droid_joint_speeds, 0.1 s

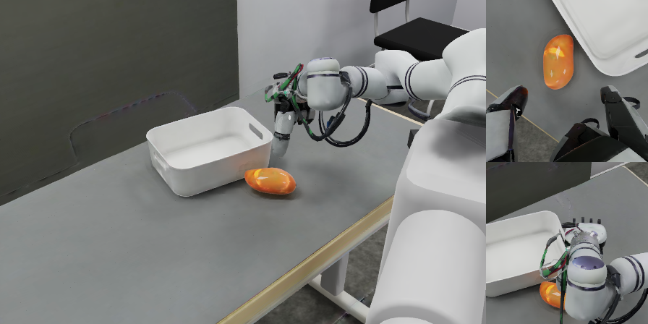R joints 54 -52 35 -113 -177 -124 87, 351 193 129, -7 7 -100, 92 -37 -9, 95, tips 38 8 149, 41 131 158, 11 69 89, -8 71 85, -27 74 81. Camera -651 618 802, 78 -26 -56, -31 -95 1

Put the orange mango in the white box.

[0.42, -0.11, -0.76, 0.17, 0.43, -0.02, 0.56, 0.00, 0.000, 0.000, 0.000, 0.000, 0.000, 0.000, 0.000, 0.000, 0.000, 0.000, 0.000, 0.000, 0.000, 0.000, 0.000]
